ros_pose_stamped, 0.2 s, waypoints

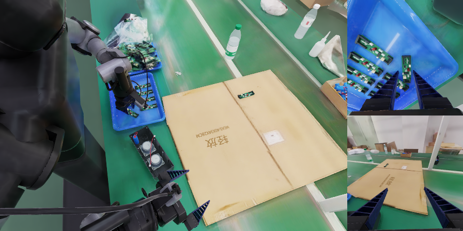R 342 -311 212, 93 26 -24, 27 -96 -1, 103. L 186 166 22, 5 -5 -100, -75 -66 0, 41. Camera 235 -424 814, 16 53 -84, 96 -29 0
right_pose: {position: {x: 0.3422, y: -0.3109, z: 0.2117}, orientation: {x: -0.782, y: -0.104, z: -0.608, w: 0.088}}
right_gripper: {position: 0.1034}
left_pose: {position: {x: 0.1864, y: 0.1657, z: 0.0220}, orientation: {x: 0.911, y: -0.411, z: 0.033, w: 0.014}}
left_gripper: {position: 0.0415}

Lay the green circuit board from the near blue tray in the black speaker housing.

left_pose: {position: {x: 0.1845, y: 0.1659, z: 0.0198}, orientation: {x: 0.913, y: -0.406, z: 0.033, w: 0.013}}
left_gripper: {position: 0.0000}
